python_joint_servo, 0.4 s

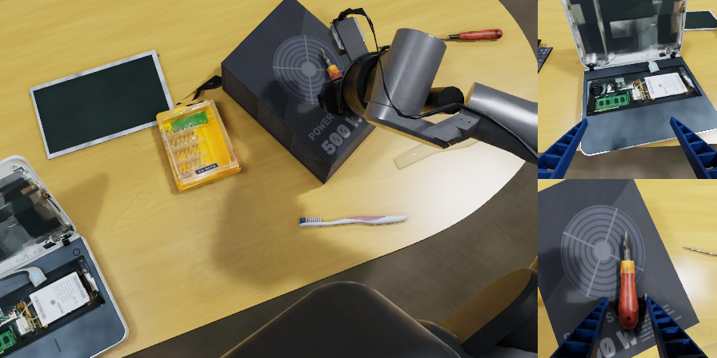R joints -19 -67 21 -109 135 -71 137, 410 -368 120, 40 -8 -91, -20 -98 0, 47. L joints 22 12 22 -122 -123 -55 -46, 332 317 109, 78 -22 -59, -28 -96 -1, 101. Camera 127 -13 1128, 23 -16 -96, -58 -82 0
right.servo_j([-0.330, -1.166, 0.362, -1.896, 2.348, -1.238, 2.388])
right.gripper.move(0.047)
left.servo_j([0.390, 0.209, 0.376, -2.133, -2.140, -0.967, -0.795])
left.gripper.move(0.101)

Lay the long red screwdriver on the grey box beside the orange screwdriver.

right.servo_j([-0.445, -1.338, 0.347, -1.687, 2.010, -1.303, 1.822])
right.gripper.move(0.048)
